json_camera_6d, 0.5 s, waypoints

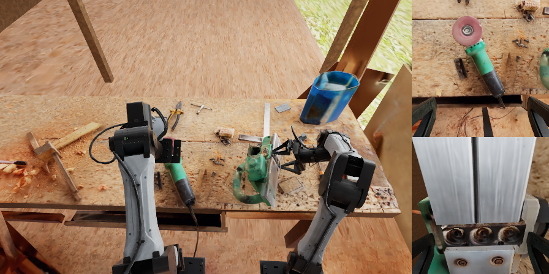R 306 91 910, -80 17 58, 52 68 52, 98. L -141 50 686, 5 16 99, 100 2 -5, 98. Camera 879, -1 -62 -78
{"right": {"position": [0.306, 0.091, 0.910], "rotation": [0.305, -0.713, 0.631, 0.518, 0.680, 0.519], "gripper": 0.098}, "left": {"position": [-0.141, 0.050, 0.686], "rotation": [0.025, -0.986, 0.162, 0.999, 0.017, -0.050], "gripper": 0.098}}

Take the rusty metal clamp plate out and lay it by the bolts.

{"right": {"position": [0.299, 0.095, 0.916], "rotation": [0.306, -0.710, 0.634, 0.517, 0.683, 0.515], "gripper": 0.098}, "left": {"position": [-0.141, 0.050, 0.686], "rotation": [0.025, -0.987, 0.162, 0.999, 0.017, -0.050], "gripper": 0.098}}
